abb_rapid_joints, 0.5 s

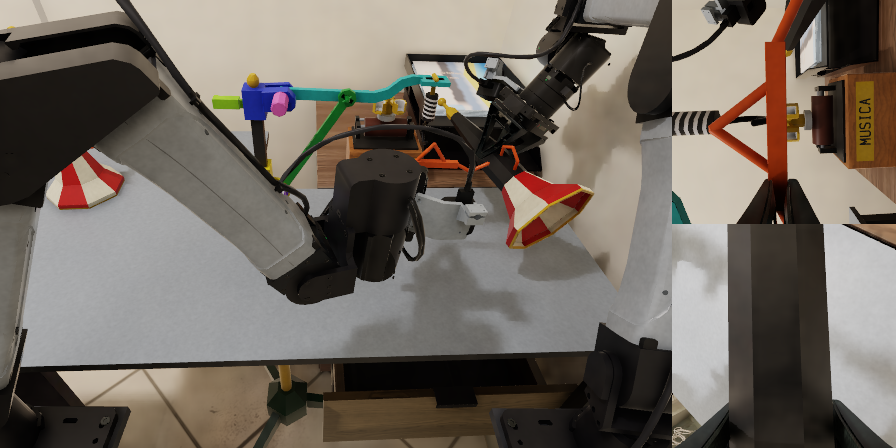R joints -7 124 112 -86 -30 -38, 395 -275 130, -7 52 -85, 46 -74 -49, 44. L joints -71 118 59 55 -50 88, 290 -120 166, 94 -34 -4, -3 2 -100, 8. Camera -166 -14 465, 75 -2 -66, -1 -100 3
T_ROB_R: MoveAbsJ [-7.3,124.1,111.9,-86.5,-30.3,-38.4], vmax, fine, tool0;
T_ROB_R: g_MoveTo 44.0;
T_ROB_L: MoveAbsJ [-70.7,117.5,59.0,55.2,-50.4,88.0], vmax, fine, tool0;
T_ROB_L: g_MoveTo 8.0;

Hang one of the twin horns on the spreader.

T_ROB_R: MoveAbsJ [-7.8,126.7,113.2,-87.6,-36.2,-40.4], vmax, fine, tool0;
T_ROB_R: g_MoveTo 38.8;
T_ROB_L: MoveAbsJ [-69.5,118.9,60.9,55.9,-50.7,88.7], vmax, fine, tool0;
T_ROB_L: g_MoveTo 0.0;
